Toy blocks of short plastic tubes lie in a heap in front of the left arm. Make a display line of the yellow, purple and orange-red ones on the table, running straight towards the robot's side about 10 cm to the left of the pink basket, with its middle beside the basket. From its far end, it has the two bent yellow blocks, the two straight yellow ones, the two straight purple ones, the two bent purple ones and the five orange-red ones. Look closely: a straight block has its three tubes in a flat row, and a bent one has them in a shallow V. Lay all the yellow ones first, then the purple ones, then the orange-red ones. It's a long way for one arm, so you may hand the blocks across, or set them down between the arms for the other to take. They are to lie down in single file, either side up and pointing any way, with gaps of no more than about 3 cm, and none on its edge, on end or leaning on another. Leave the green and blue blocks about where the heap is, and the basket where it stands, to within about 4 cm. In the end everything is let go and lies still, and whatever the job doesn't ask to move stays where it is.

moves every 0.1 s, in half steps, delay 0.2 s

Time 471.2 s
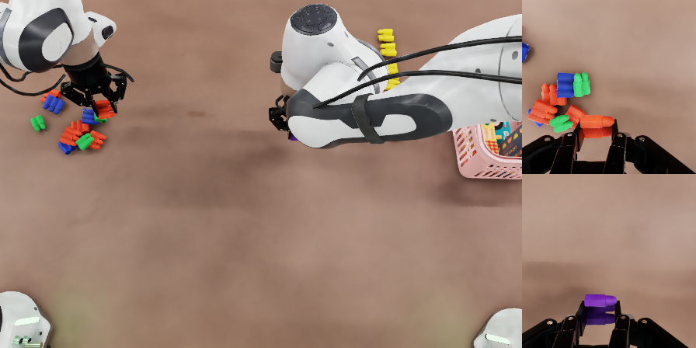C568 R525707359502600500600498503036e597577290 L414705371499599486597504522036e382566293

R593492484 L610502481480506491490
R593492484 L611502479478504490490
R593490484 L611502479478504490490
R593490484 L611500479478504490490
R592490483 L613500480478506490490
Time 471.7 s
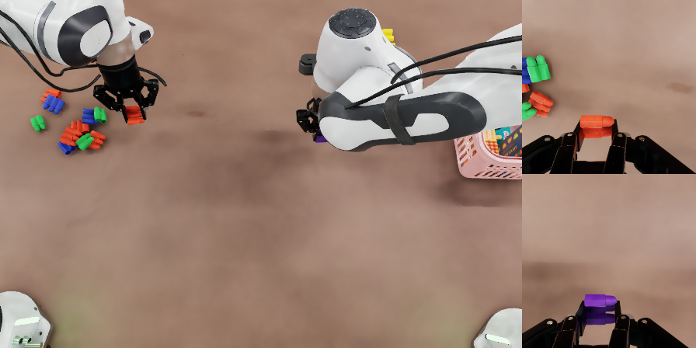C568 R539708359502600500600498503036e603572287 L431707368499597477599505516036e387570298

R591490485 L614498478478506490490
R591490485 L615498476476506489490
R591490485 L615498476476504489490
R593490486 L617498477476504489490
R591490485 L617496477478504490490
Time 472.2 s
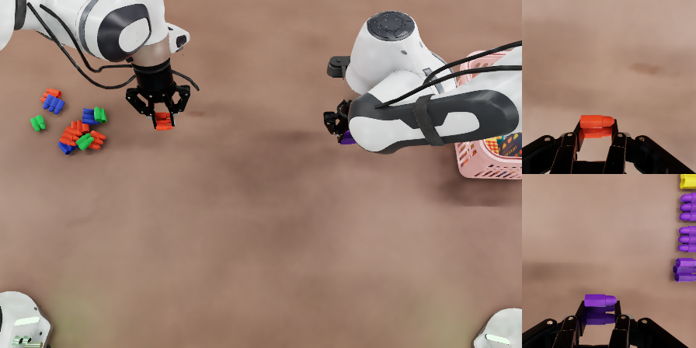C568 R555709358502600499600498503036e609568285 L449708364498595468599505509036e394577304

R591490485 L617496477478504490490
R591490485503504503490 L617494475478504490490
R589492484503504503490 L617494475478504490490
R589492484502504505490 L619494476478504490490
R589496484502504505490 L619494476479502488490
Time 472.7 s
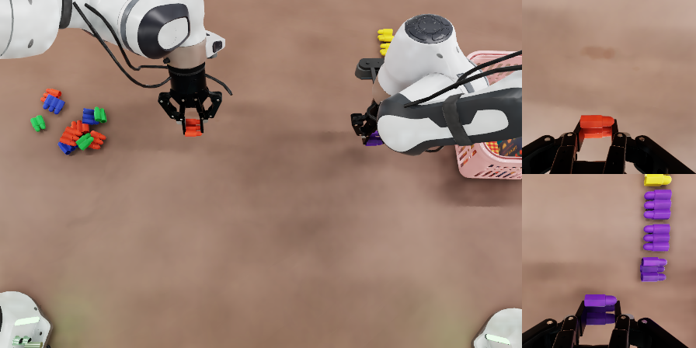C568 R570710358502600499600498502036e614566283 L466710361497592461600505504036e401586309

R588498486 L619494476479502488490
R580508489 L616500474481502489490
R568514492 L610504476480502491490
R546510491 L586502480483500490490
R528516493503502503490 L570512486485500491490
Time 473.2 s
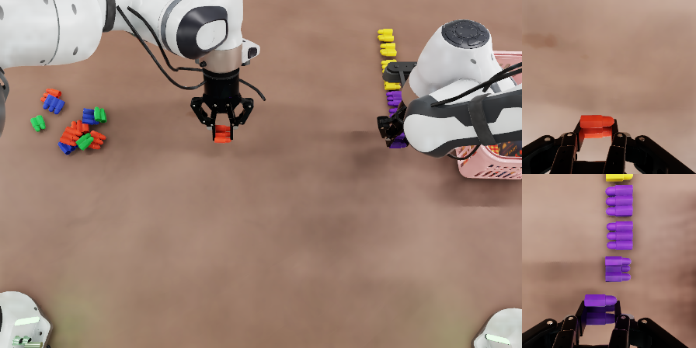C568 R583713357502600499600498502036e617565282 L483712357497590456600504500036e408596312

R516522494 L554516488487498490490
R511526496 L544514490487498490490
R510530498 L536512488487498490490
R510528498 L532508488489498490490
R512526499 L529506489489498490490
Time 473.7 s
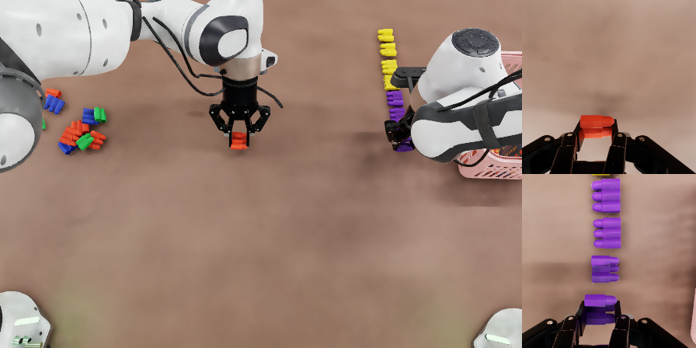C568 R585716357501600500600499502036e617565283 L488718357497589455600503500036e412603314

R511522501 L527502490491498491490
R511514501 L527496490492498490490
R511512501 L527496490492498490490
R512512499 L526498492493498490490
R512514497 L524502491493498492490
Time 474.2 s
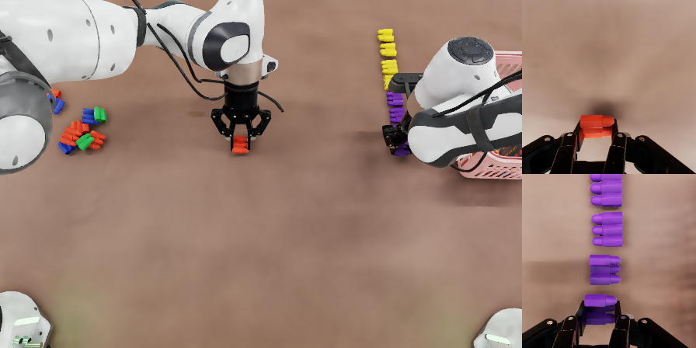C568 R585720356501600499600499502036e616567286 L488722357497588453600504500036e413606315

R512512497 L524500491493498492490
R512510497 L526496492493498492490
R512506497 L526494492493498490490
R512504497 L526494492493498490490
R511502496 L526494492493498490490
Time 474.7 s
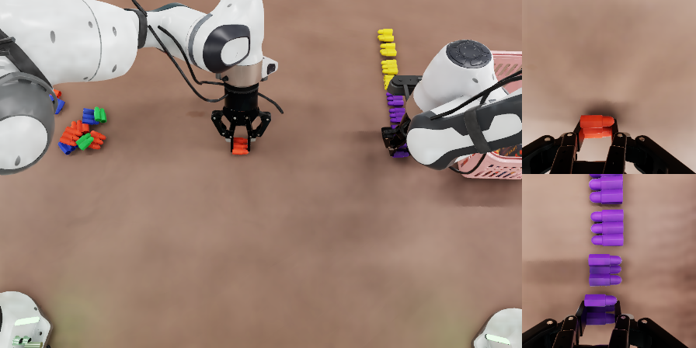C568 R585722356501600500600499501036e616568287 L488723356497588453600504500036e413607316

R506500496 L526494492493498490490
R505500494 L523494493493498492490
R505500494 L518494495494500493490
R505500494 L510494498495500496490
R505500494 L502494496
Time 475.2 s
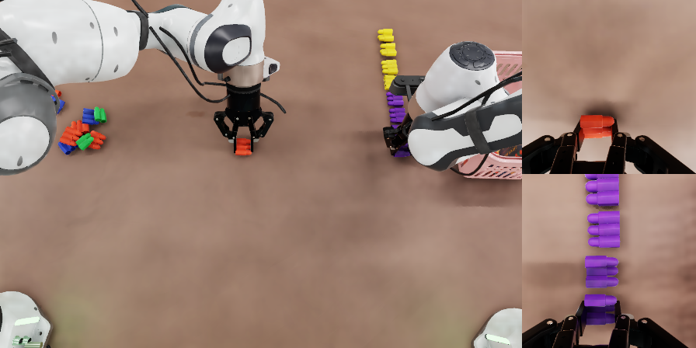C568 R586722357500600501600500501036e616568287 L491723356499588452600501501036e414608316

R505500494 L497494497
R505500494 L495494497
R505500494 L495494497
R505500494 L496494498
R505500494 L496496498
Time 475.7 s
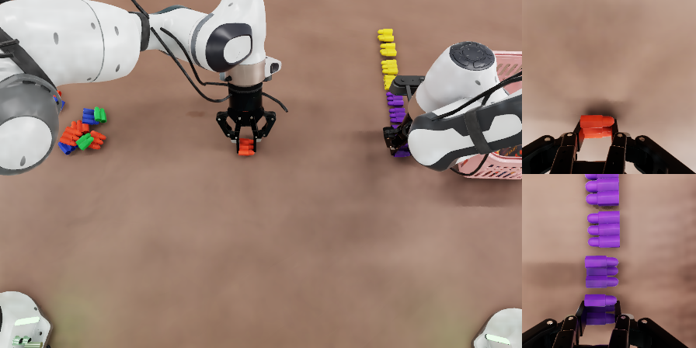C568 R586722357500600501600500501036e616568287 L492722356500587451600500501036e414609316

R505500494
R505500494
R505500494
R505498494498500499515
R505494494498500499515
R505494494498500499515 L498498499500500500515
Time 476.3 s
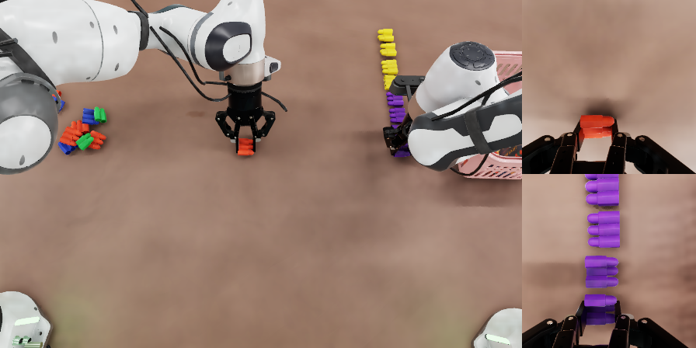C568 R586722357500600501600500501040e616568287 L491722355500587450600500501036e414609316

R503494493498500499508 L498498499500500500515
R500494496 L498498499500500500515
R497492497 L498498499500500500510
R497492497
R497492497
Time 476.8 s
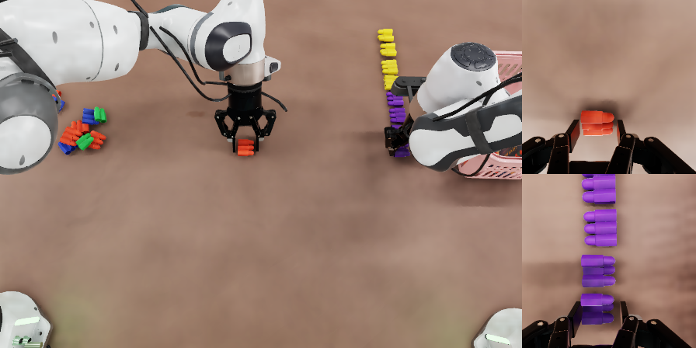C568 R587722356501600500600499501051e616568287 L491722355500587450600500501051e414609316

R497492497
R499492497
R499492497
R501492498
R501492498
R501478498 L499480511
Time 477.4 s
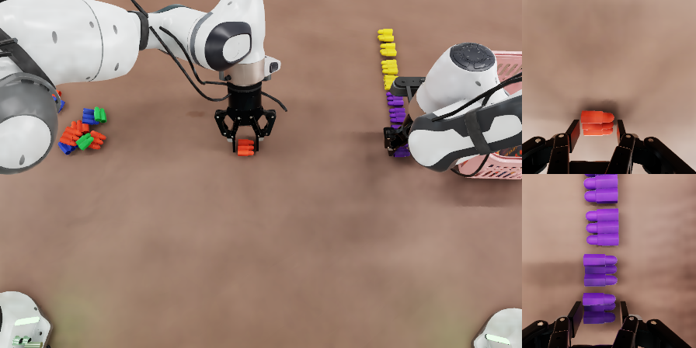C568 R586722356501600500600499501051e616567286 L491722356500587450600500501051e413608316

R501464498 L499460522
R494442499 L487440533
R487426500 L476430542
R465432499502500501511 L455442536504494502518
R445444501502500501511 L436456528507488503518
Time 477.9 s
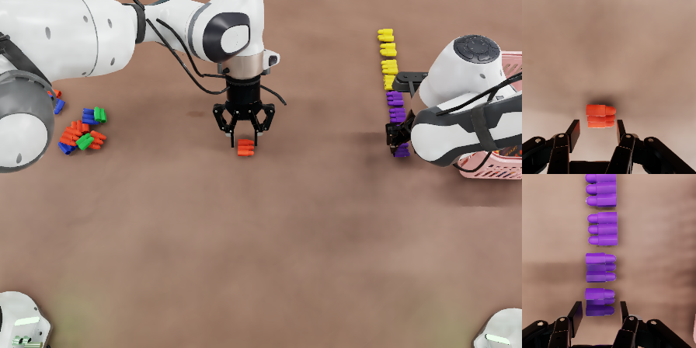C568 R586714356501600500600499501052e617565282 L489714359501587450600500501052e411605316

R428466499502502501510 L419476513508482506516
R415486502 L407488501510478507500
R412500505 L401496494512474508500
R412506510498506499500 L399498489513470510500
R412512514498506499500 L399496489515468511500
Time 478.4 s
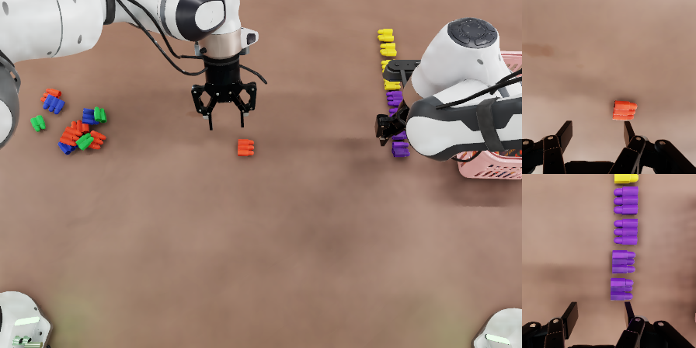C568 R575706355500600501600500503062e617562276 L477709364503588453600501509069e404596315

R410518518498506499500 L400494487515466511500
R409524520498506499500 L401494489516464512500
R407526519499506497500 L403494490516462512500
R407526519499506497500 L402494492517462510500
R409526520499506497500 L404492493517462510500
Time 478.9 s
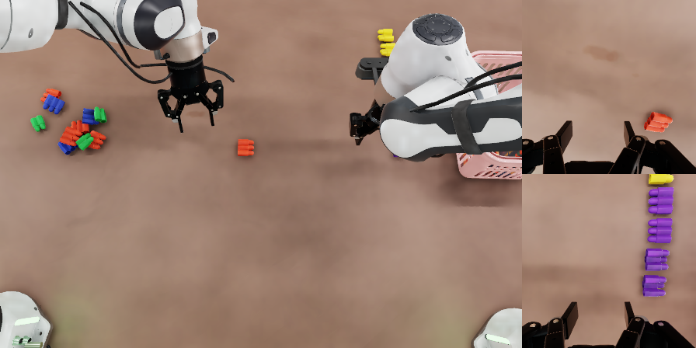C568 R560704354499600501600501503062e613564278 L460709363506591459596506528069e396583309

R410526522499506497500 L404492493519460511500
R412526523500504496500 L406490494519460511500
R412526523500504496500 L408488495519458511500
R409526524500504496500 L408488495519458511500
R411526525503504495500 L407486496519460511500
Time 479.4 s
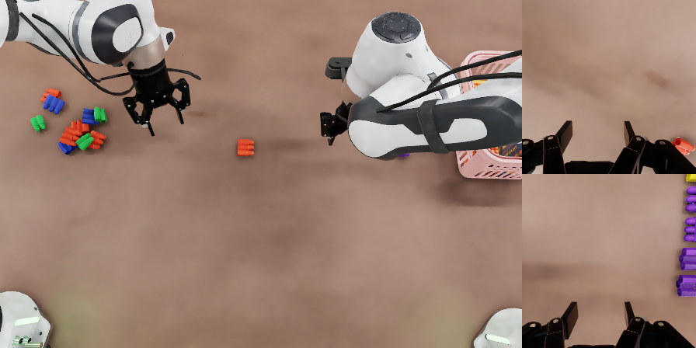C568 R543704354498600499600502503062e606568281 L441709362508595470586509551069e389572300

R411526525503506495500 L409486497517460510500
R411528525503506495500 L408486499518460508500
R411528525503504495500 L409486502520460509500
R411528525503504495500 L407486501520462509500
R411530525503504495500 L407486501519462511500
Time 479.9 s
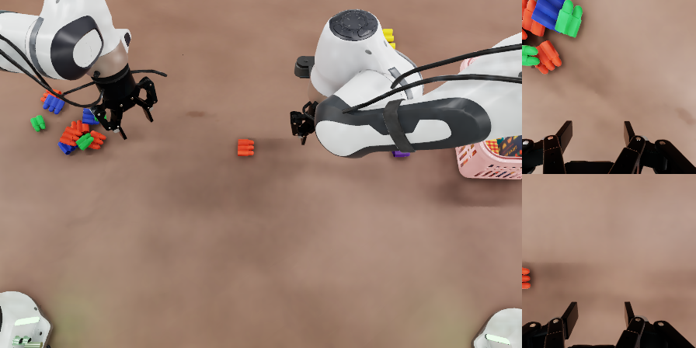C568 R528704354498600499600502503062e600572285 L424708362508598480570509570069e384566291

R410530527503506495500 L407484501519464511500
R412530528503506495500 L406484503518466513500
R412530528503506497500 L403484504518470513500
R411532529503506497500 L401484505518472513500
R412534528504506495500 L400484506518474513500
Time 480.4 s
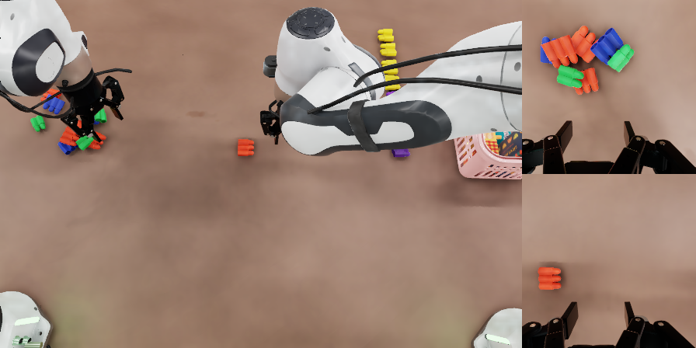C568 R514704354499600499600501503062e593578287 L409708361507599488554507584069e379562285

R415534527503506495500 L404484506516476512500
R435536527503506495500 L429484507514482509500
R443538529504506495500 L441486508512486508500
R453538529504506495500 L449488510512490508500
R458536529504506495500 L451488510511490510500
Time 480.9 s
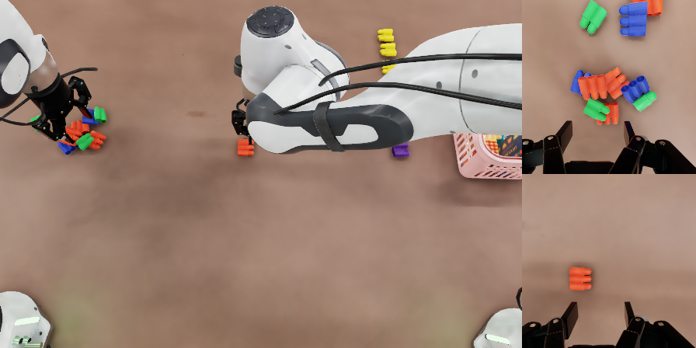C568 R500704354499600498600501504062e586584290 L393707361504600494541504591069e375560281

R461536526504506495500 L456490510512492508500
R472534527504508495500 L467488509510494507500
R477538525504508495500 L472490509510496507500
R482540525504508495500 L475492511508498506500
R483542523504506495500 L475494511508498506500
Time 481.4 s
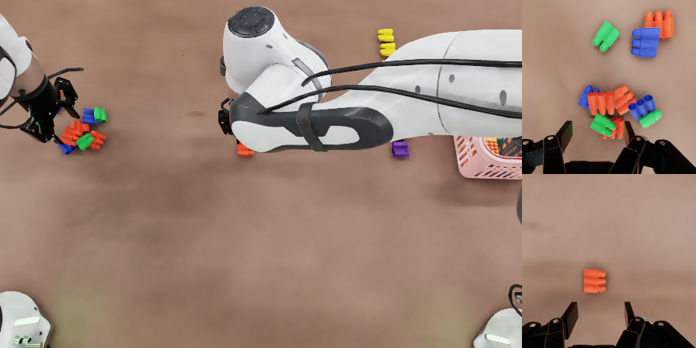C568 R495705355499600498600501504062e583588291 L388708361503600496537503593069e374560280

R483542523504506495500 L473496512508498506500
R483542523504506495500 L472500513508498506500
R483542523506508496500 L474500514508498506500
R487538523506508496500 L478498514508498506500
R492536523506508496500 L484496515508500506500
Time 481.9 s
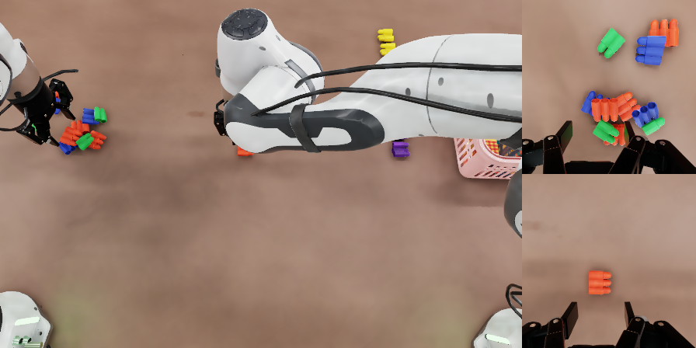C568 R493707355499600498600501504062e582590292 L385709360503600497535502594069e374559280

R494534523506506496500 L487496514508500506500
R495532524506506496500 L489494515506500505500
R495532524504506495500 L489494515506500505500
R495532524504508495500 L492494512505502504500
R495530520503506497500 L494494508
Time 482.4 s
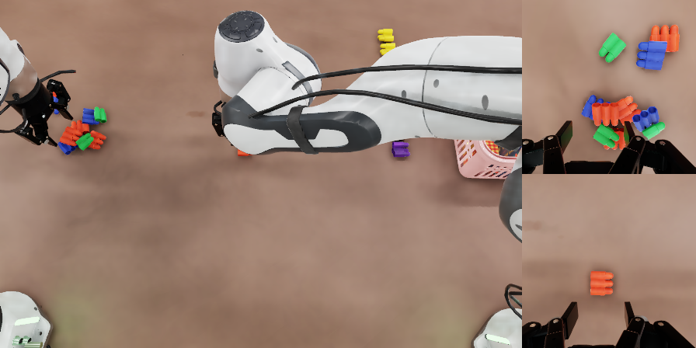C568 R492707355499600499600501503062e581592292 L384709361501600498534501594069e373559280

R494524513 L498496504
R497514507 L501496503
L502496501
R502494501 L502496501
R503490499
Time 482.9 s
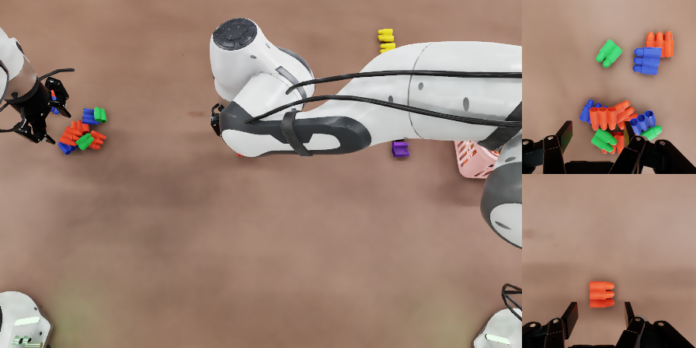C568 R491712358501600500600499501062e579596294 L383709362500600500535500594069e373559280

R504492495
R505494494
R505494494
R507496494
R507496494
R507496494
